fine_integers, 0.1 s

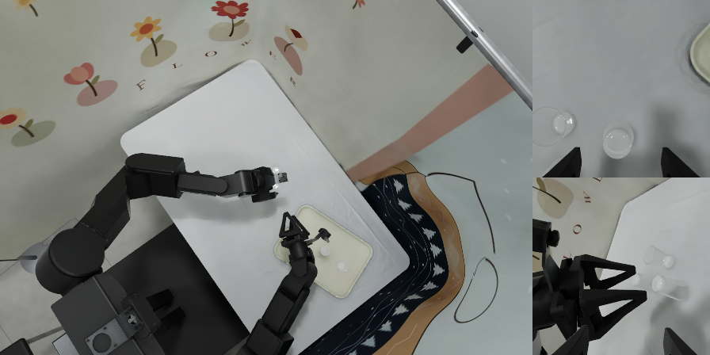R 504 -10 133, 36 90 -26, 28 -37 -88, 49. L 527 107 83, 49 -24 -84, -44 -90 0, 52. Camera 389 -47 1421, 10 14 -99, 81 -59 0
50430,-1032,13296,-18718,-289,-5544,4856,52727,10651,8313,28211,-6466,8429,5223

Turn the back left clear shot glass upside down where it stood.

50428,-1030,13307,-18711,-268,-5554,5034,52808,10756,7466,28209,-6521,8393,5184
